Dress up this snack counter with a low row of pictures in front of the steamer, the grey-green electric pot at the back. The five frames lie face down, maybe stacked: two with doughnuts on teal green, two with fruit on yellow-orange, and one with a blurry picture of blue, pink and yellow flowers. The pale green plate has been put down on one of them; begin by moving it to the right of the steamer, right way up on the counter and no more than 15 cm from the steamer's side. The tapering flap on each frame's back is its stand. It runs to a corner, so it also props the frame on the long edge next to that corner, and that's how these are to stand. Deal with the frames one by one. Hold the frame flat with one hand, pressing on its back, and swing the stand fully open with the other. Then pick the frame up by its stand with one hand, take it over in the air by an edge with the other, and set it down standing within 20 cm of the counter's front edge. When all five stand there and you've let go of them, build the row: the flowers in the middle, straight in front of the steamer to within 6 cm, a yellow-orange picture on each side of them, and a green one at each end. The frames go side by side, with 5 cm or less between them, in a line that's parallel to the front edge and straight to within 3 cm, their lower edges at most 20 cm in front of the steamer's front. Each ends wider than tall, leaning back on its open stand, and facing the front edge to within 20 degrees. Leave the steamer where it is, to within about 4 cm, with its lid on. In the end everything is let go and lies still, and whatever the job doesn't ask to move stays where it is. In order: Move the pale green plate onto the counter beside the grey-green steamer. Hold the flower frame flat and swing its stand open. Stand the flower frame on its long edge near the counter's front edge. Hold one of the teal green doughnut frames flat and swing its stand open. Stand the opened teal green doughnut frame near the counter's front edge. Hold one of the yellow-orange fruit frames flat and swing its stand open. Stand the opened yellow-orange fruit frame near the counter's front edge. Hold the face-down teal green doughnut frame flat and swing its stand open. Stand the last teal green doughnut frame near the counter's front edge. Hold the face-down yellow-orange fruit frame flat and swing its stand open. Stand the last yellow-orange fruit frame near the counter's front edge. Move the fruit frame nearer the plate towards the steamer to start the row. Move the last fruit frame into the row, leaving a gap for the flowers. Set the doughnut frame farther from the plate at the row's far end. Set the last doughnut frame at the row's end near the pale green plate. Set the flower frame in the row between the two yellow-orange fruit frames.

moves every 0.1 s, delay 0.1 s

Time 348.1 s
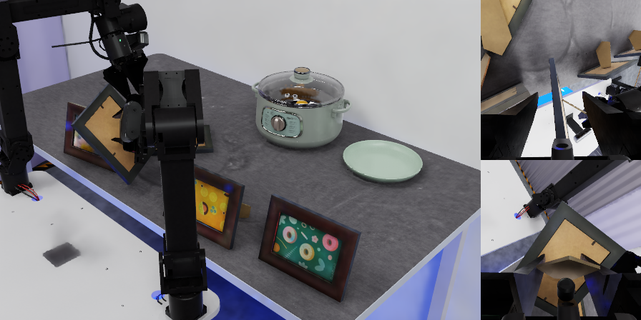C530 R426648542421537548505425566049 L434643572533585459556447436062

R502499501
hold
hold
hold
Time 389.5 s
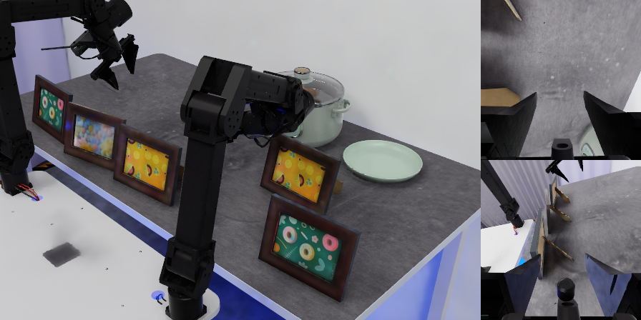C530 R481650542425540553565526572061 L418653622518592534554462575065

R465498496506500508500 L440506537516506531500
R467498496506499508500 L438503534514505532500
R472497496505499507500 L436499528511504534500
R475497496505499506500 L437497524509503535500
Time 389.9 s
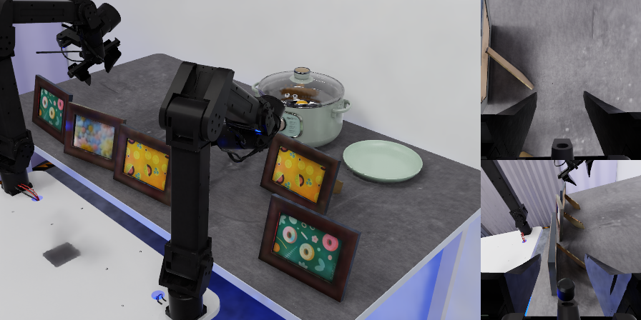C530 R467654539422531554562528573061 L396656635488586550571472565065

R485494499504499504500 L437494518506502535500
R494492501504499503500 L437492514503501535500
R499491500503500502500 L440489508500500534500
R499493499 L443488504498499533500
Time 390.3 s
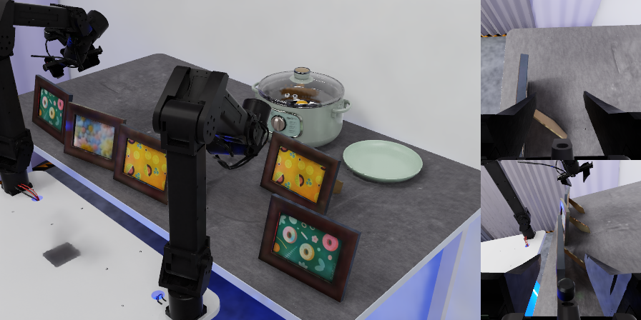C530 R462654539421527555561528574061 L374656641457572555578499563065

R499493499 L456489501498499527500
R499494499 L467490499498498521500
R500495499 L483492500499499512500
R500497499 L492495500500499506500
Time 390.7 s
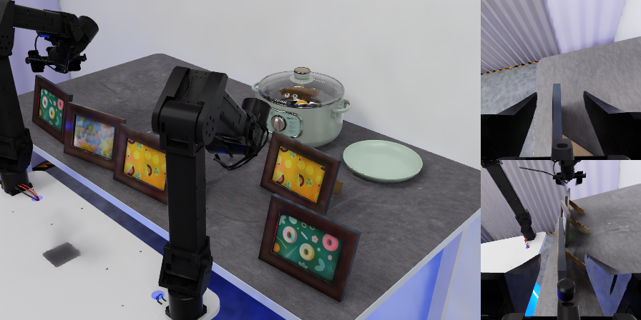C530 R462653539421526555561528574061 L359653642437558552574524563065

R501498500 L497497501501500503500
L497497501
L497497501
L497496500
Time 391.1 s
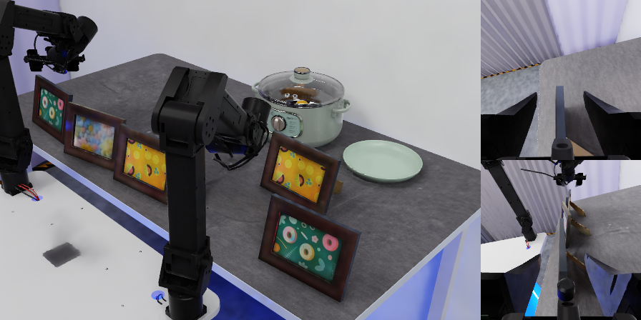C530 R462653539421525555561527575061 L358653642436557552574525562065

L498497500
hold
hold
hold
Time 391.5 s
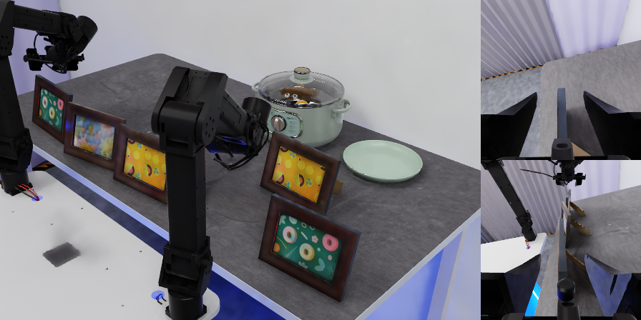C530 R462652539421525555561527575061 L358652642435555552573526563065

hold
R492506502 L495508501
R485511504 L491515503
R482516505499499499495 L489519504500500500492
R484518507499500499495 L491519506500500499492
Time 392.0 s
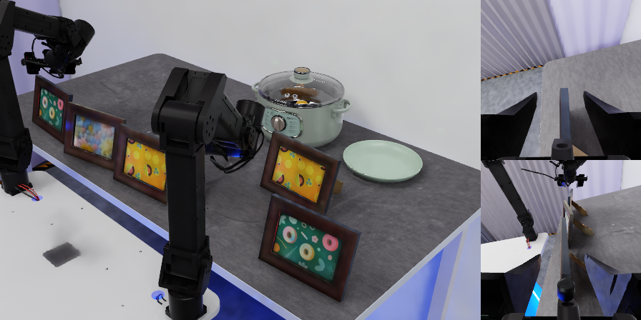C530 R459655539420525554560527575060 L355656642434555552572527564064

R488516506500501499487 L494517506500501498484
R491513505500502499489 L496514505500501498488
R495507503501502499460 L499509504500501498460
R498504502500501500460 L501506502500501499460
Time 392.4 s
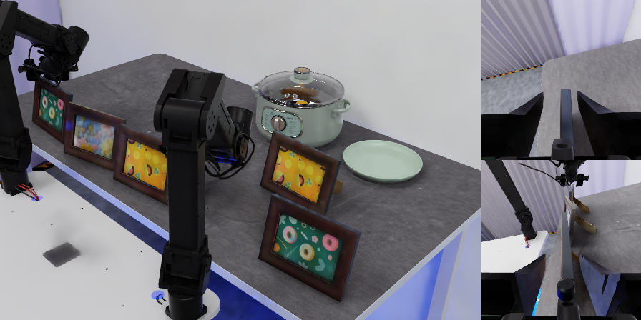C530 R454660541420525554559527576040 L352661643434555551572527564041

R499503501500501500467 L502504502500501499466
R499503501499500500486 L501503501499501499485
R499502500499500500487 L501503500499501499487
R499502500499500499487 L501503500498501499487
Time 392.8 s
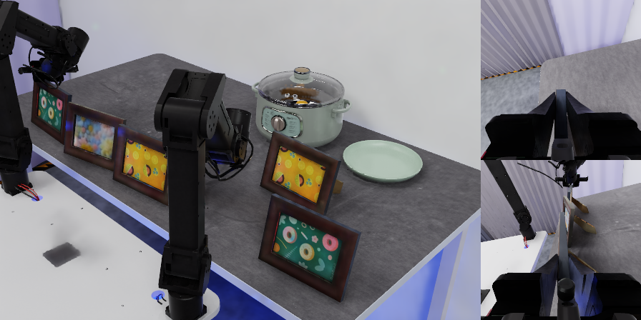C530 R454660541420525555560527575013 L352661644434554552572526564014

R498502499 L501503500499501499487
R499502499 L501503500
R499502500 L501502500
R499503500 L501502500
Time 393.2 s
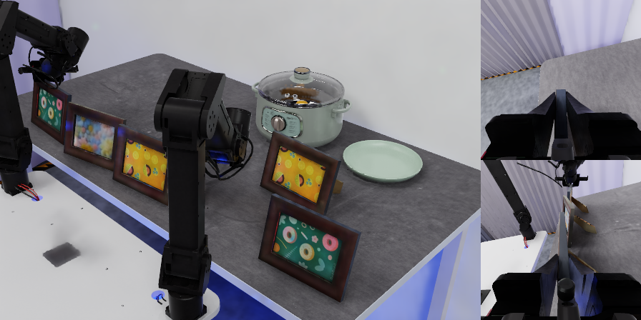C530 R454660541420525555560528575013 L352661644434555552572526564014

R500502500 L501502499
R500502500 L501502499
R500502500 L500502499
L500502500
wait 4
R500494500 L501494500
R500487499 L501487499
R500472500 L512477506
R500458500 L523468513
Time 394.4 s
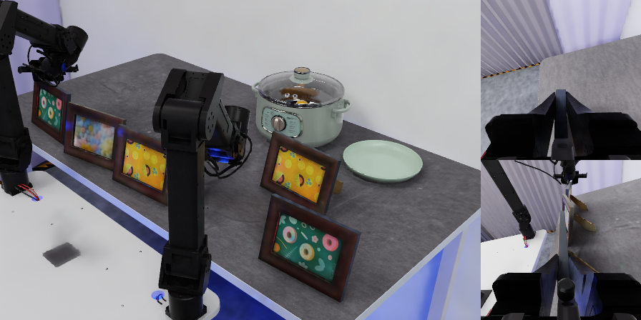C530 R454659541421528555561530573013 L353661644436558551574526562014

R499437500505498502490 L540469524505497501490
R498426499506497502490 L550475529506496501490
R498422501505497502490 L555482531506496501490
R498423503504497503490 L554484531506496502490
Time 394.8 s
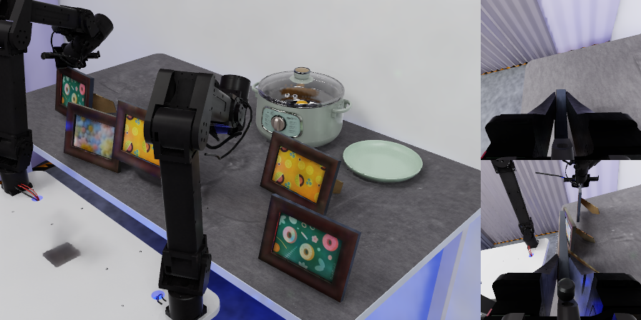C530 R454640542422529556563529572013 L370655653439560551575523562014

R500433520504498502490 L550487530507496503490
R503442535504499502490 L548489529507496503490
R506462550505500501490 L539495525506496503490
R509478557504501501490 L531501520506497503490
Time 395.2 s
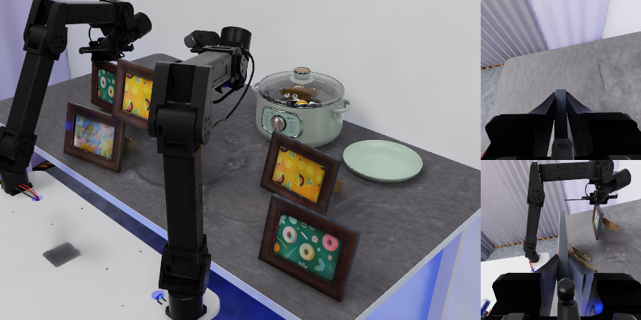C530 R455620552423529557563528572013 L393655665440561552574519564014

R508493560505501501490 L514504510504498504490
R509502559506502501490 L503504505505498505490
R507512555507501500490 L497503503505499505490
R507518552508500500490 L497505504505499504490
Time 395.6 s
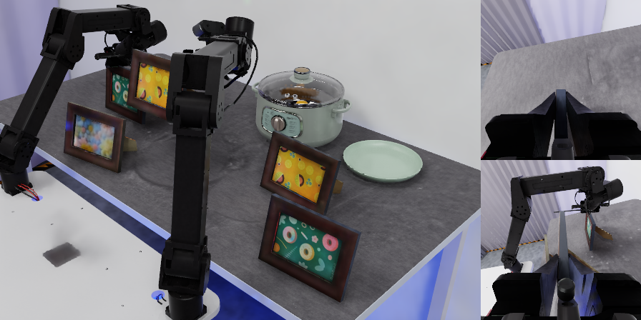C530 R459625575426530560567528569013 L399661668439560551573519565014

R507524547508500500490 L499502504504500502490
R507528544509500501490 L500501503
R506530541509500501490 L500501502
R505530539509499500490 L500501502
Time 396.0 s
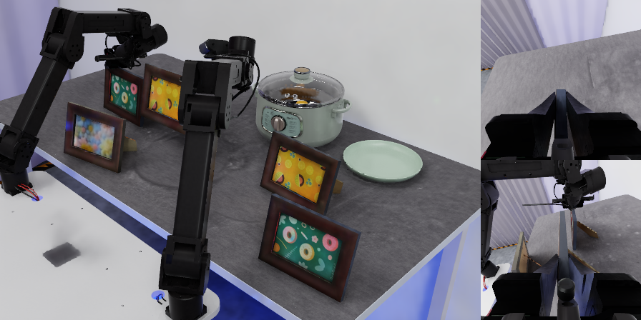C530 R462642593428531562569527567013 L398661668437557553573520566014

R504524529508499500490 L500501502
R503518521508499500490 L500501502
R501506511509498501490
R500498506509497501490
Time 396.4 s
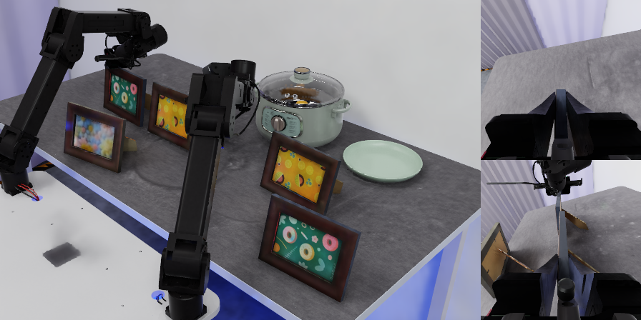C530 R464658602429531564571526566013 L398661668437557553573520566014

R500499503507498501490
R500504502505498501490
R501502501504498501490
R501500501503499501490
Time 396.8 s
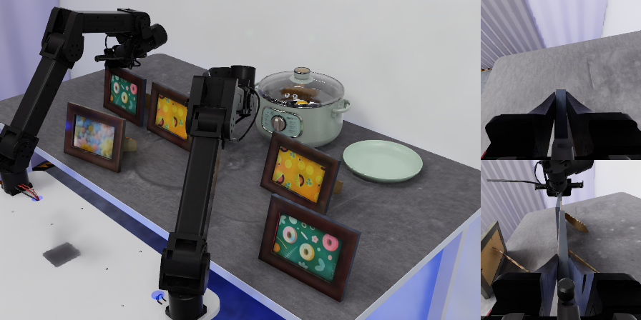C530 R464660603428527564570523568013 L398661669437556553573519566014

hold
hold
hold
hold
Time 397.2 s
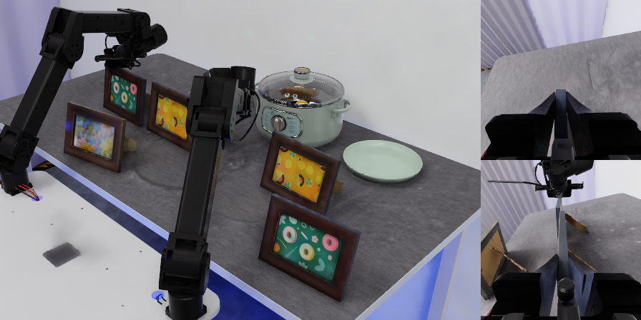C530 R464660603428526564569523568013 L398661669437556553573519566014

hold
hold
R502500501
R502500501
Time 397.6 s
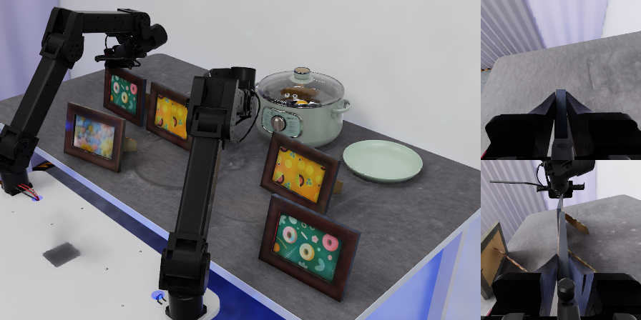C530 R463660603427525564569523569013 L398661669437556553573519566014

R502500501
R502500501
R502500501
R502500500500500499540 L501501500500500500540
R502500500500500500540 L501501500500500500540
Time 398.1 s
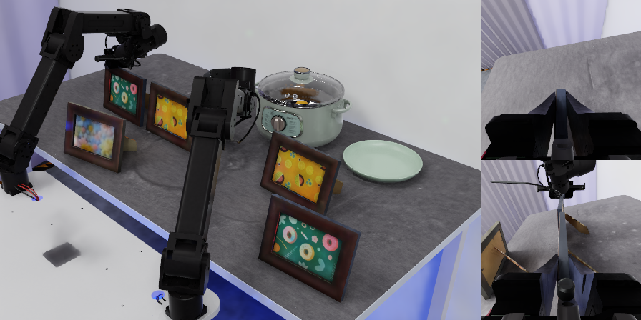C530 R463660604427525564569522569017 L399662669437557553573518566017

R501499499500500500540 L499497499500500502540
R498495499501499500520 L497490499502500504521
R497495499501499500507 L497490499502500504507
R497496499 L498492500501500503500
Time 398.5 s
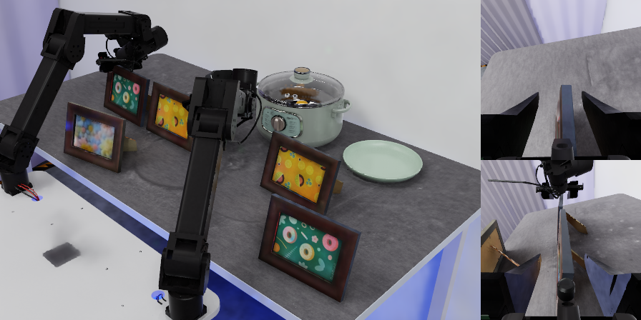C530 R465661604428526564569522568061 L399664669438558552573518566061

R498497499 L499494500
R498498499 L499497500
hold
R506489496 L505488497
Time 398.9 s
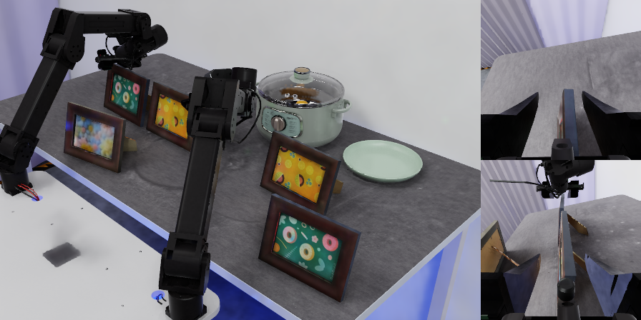C530 R464660604428526564569522569062 L398662669437557553572519567061

R513480491 L511475494
R523478480497507500500 L513476485499508499500
R529482470495515500500 L512486478496515499500
R531491464493523499500 L513491477496522496500
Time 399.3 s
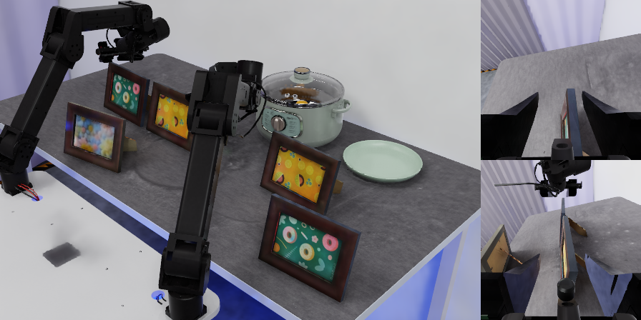C530 R469654598430527567572523566062 L401654665439557556576520563061

R531495462493527499500 L514494477496526494500
R532498461492530498500 L514499476495530493500
R534499460492532498500 L516501475495533493500
R535500459491533498500 L517501475495534492500
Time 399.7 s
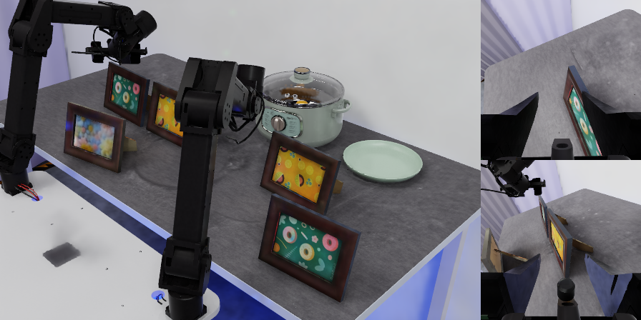C530 R478652581455536582589527537062 L404652653462563567592518535061

R535500458491533499500 L517500474496534493500
R535501457491533499500 L517500473496534493500
R534503456491533499500 L516499473496534493500
R534503454491533499500 L516499472496535492500
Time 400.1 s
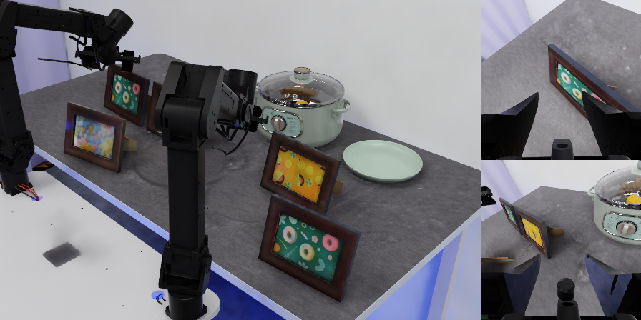C530 R489652564490546588596526497062 L407653642496570571599512495061

R533503453490533499500 L517499471496535492500
R533502452490533499500 L517498470496535493500
R533503451490533499500 L517497469496535493500
R533504450490533498500 L516497467496535493500
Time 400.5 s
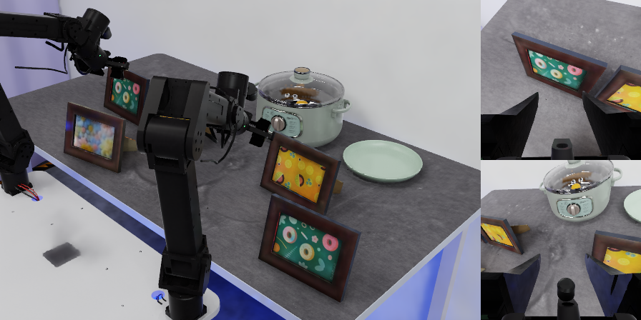C530 R499651547524555580588523458062 L410654630528574561590502456061

R532503449490533498500 L515499465496536492500
R532503448490533498500 L515499464496536492500
R532502447490533498500 L515497464496536492500
R532501447491534498500 L514497463496536492500
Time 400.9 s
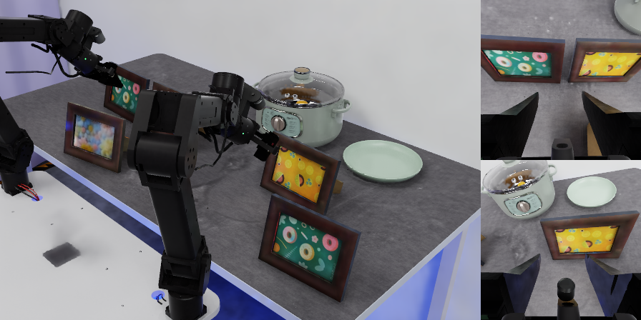C530 R509652529552563557565514425062 L413655618554575539565492425061

R532498447491534497500 L513496462496536492500
R531498446491534497500 L513495462497536491500
R530497445491533497500 L512495462497535491500
R530498444491533497500 L511495462496535490500
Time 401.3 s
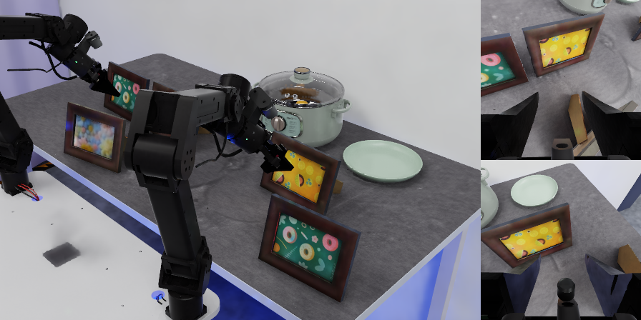C530 R520653511570567525531503405062 L416656605569572507529482406061

R529497445491533496500 L511494462496535490500
R528497445490533496500 L510494462495535489500
R528496445490533496500 L510494462495534489500
R527495444490533496500 L509493461495533489500
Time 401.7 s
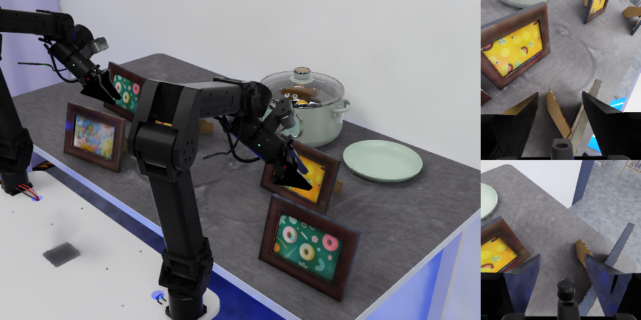C530 R530653492573567487491491401062 L418656593569567473488474404061

R526494444490532495500 L508492462495532489500
R525494446490531495500 L506492469495525490500
R524494449490529495500 L506492476495519492500
R518494458491523496500 L505492487497509493500
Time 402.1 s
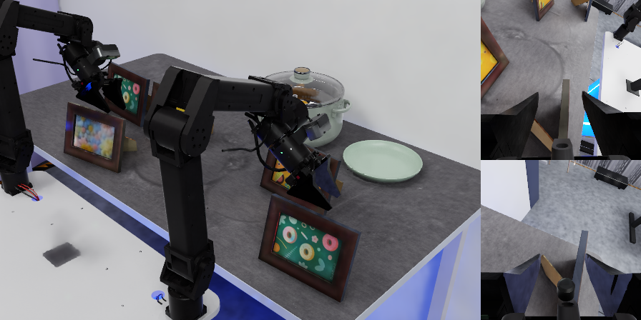C530 R540654474562562453453481414062 L420656580558560445452471417061

R513493467492518497500 L504493494498503495500
R507493481495510497500 L504493498498500496500
R502493490496504497500 L504493498497499496500
R500494495497501498500 L504494499497499496500
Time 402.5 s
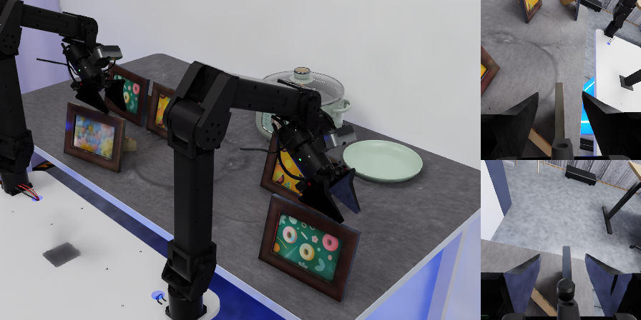C530 R544654464552559438437477426062 L420656579556559442447472420061

R501494496497500498500 L504494498498499496500
R501494496497500498500 L502495499498499497500
R501494496497500498500 L501497499
R500496497
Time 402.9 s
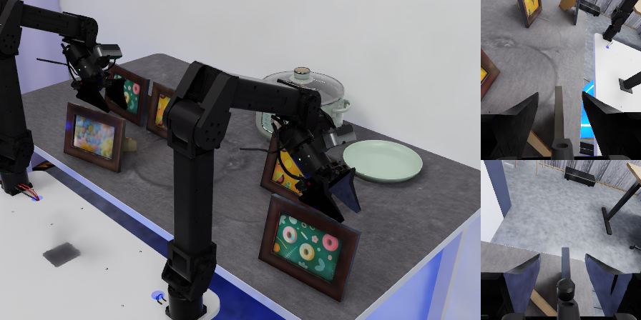C530 R544653464553557437437477426062 L421654578558556441446472421061

R500498498
hold
hold
hold
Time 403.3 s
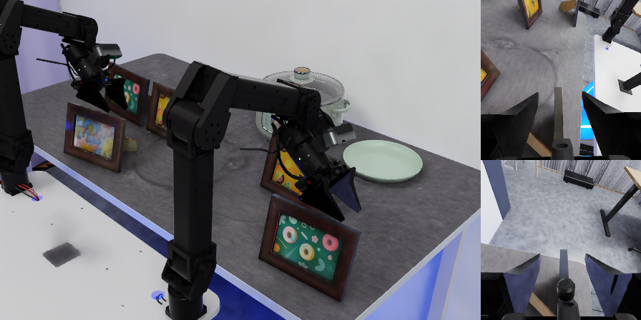C530 R544652463553556436437476426062 L421654578558556441446471421061

hold
R501507494 L502507496
R502515489500501500500 L504514492
R504519488500501500495 L506519492501500500495
R505518491500500500495 L507519492501500500495
R506514494501499500486 L506515494501500500487
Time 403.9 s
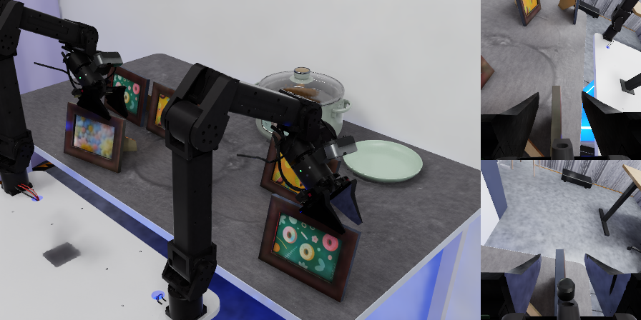C530 R544657459552556435436475428059 L422659575558555440446471421058

R505512495501499500488 L506512495501500499489
R504508498501499500460 L504507498501499499460
R502505499500499500460 L503503500501499500460
R501503500500500500467 L502501501501500500466
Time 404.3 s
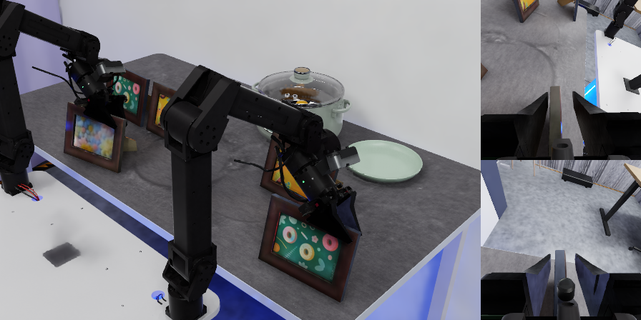C530 R546661457552556436436476427023 L423663573558556440446472421025

R500502500500500501487 L501501501500500500485
R500502500500500501487 L501501500500500500489
R500501500500500500487 L501501500500500500489
L501501500500500500489
hold
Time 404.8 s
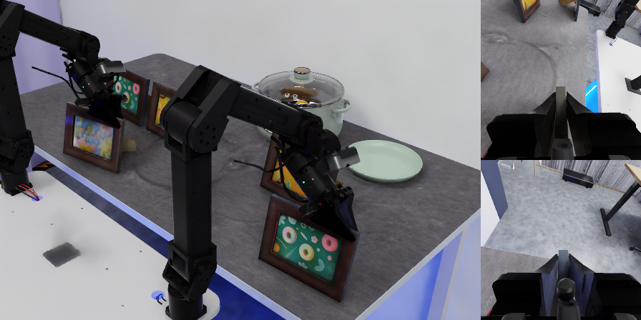C530 R546661457553556436436476427013 L423663573558556441446472421012

R500494500 L500494501
R500487500 L500487500
R511474500 L510479494
R521463501500500500490 L519474487
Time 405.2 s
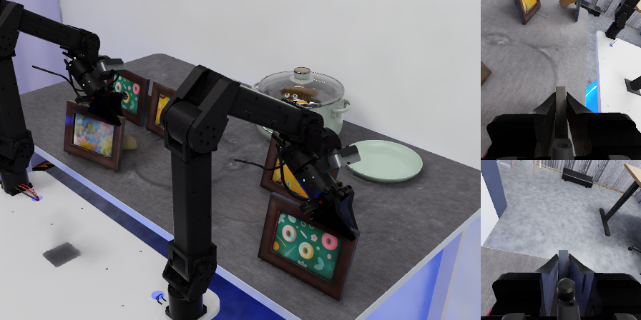C530 R546659457552556436436476427013 L424661573558556441446473421012

R542464502499501501490 L533478479
R556471503498501503490 L541484475
R560483516500501501490 L550489472499498498490
R557490529501501500490 L554491471499497498490
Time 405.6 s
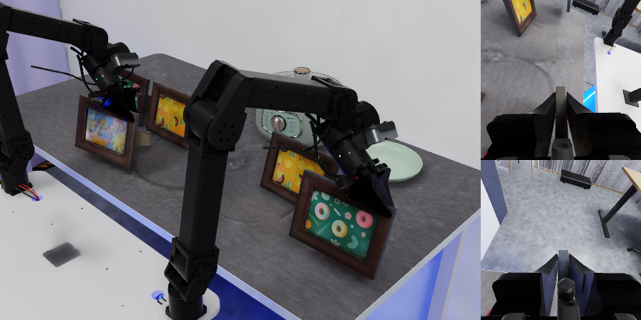C530 R564647458550557434433476429013 L436655564556557440444473422012

R545502546502501498490 L557493470499497499490
R535509555503502496490 L560495470499497499490
R522518549503502496490 L563495472500497498490
R515523537502502496490 L565493473501497497490
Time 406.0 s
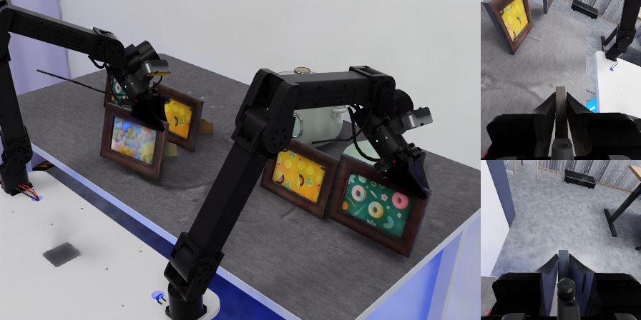C530 R581650476550557435432480430013 L456655550556556439444471422012

R507520516 L567492479502498497490
R503516506 L569492485502499496490
R501512501 L566492501503501495490
R502512502 L563491513504503495490
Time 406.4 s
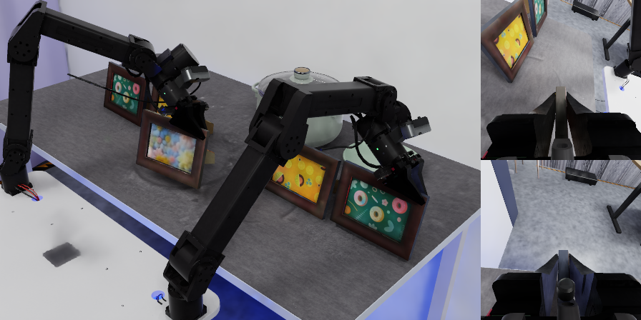C530 R584659482549557435431481431013 L480654541556556439443472423012

R502505502 L551492526505505495490
R501501502 L540494532504507496490
R501501502 L530497532503507496490
R501501502 L526500528503507496490
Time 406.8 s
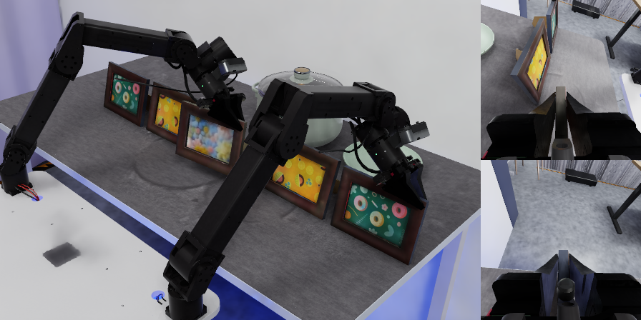C530 R584661482550556434430481431013 L499653550555557438438478425012

R501501502 L521507520503506497490
R501501502 L517513516502505497490
R501501502 L509515509501504498490
R501501502 L504514504500502498490
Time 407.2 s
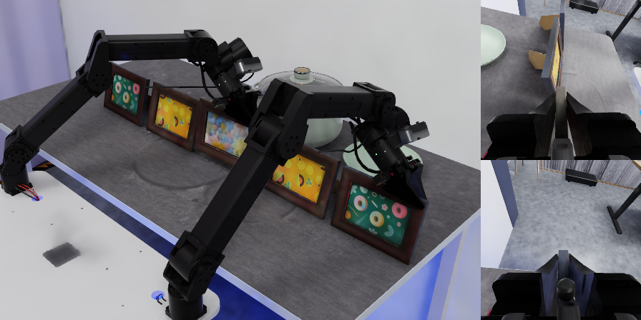C530 R584661482550556434430481431013 L507657558552558437434481428012

L502511500500501497490
L504510499500501496490
L505500500501501495490
L504499502502500497490
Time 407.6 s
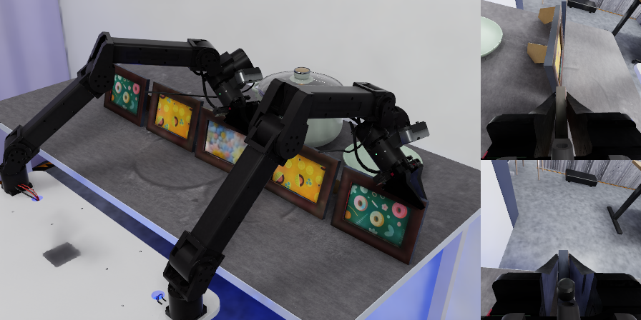C530 R584661482550556434430481431013 L507663559551557436433480429012

L504499502502500498490
L504499502502500498490
L503499502502500498490
L503499501
